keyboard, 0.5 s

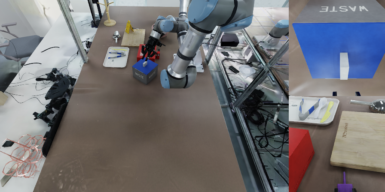R 58 968 1399, -70 71 -6, -9 0 100, 25. L -1 800 942, -42 74 -52, 78 0 -63, 29. Camera 1005, 0 81 58, 100 0 0

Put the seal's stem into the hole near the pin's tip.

R> x25
